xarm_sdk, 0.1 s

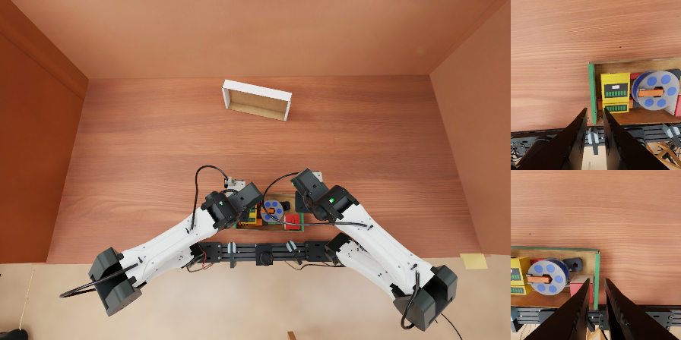R 167 -146 110, 21 2 -98, -2 -100 -2, 21. L 141 93 107, 19 -2 -98, -12 -99 0, 21. Camera 39 25 878, 30 0 -95, -1 -100 0
right.set_servo_cartesian([167.1, -145.7, 110.5, -178.8, -12.2, -1.6])
right.set_gripper_position(187)
left.set_servo_cartesian([141.3, 92.6, 106.7, -180.0, -11.0, -6.6])
left.set_gripper_position(191)

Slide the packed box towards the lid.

right.set_servo_cartesian([165.1, -148.4, 104.8, -179.6, -12.1, -2.2])
left.set_servo_cartesian([143.2, 99.7, 106.7, -180.4, -12.4, -1.8])
left.set_gripper_position(180)
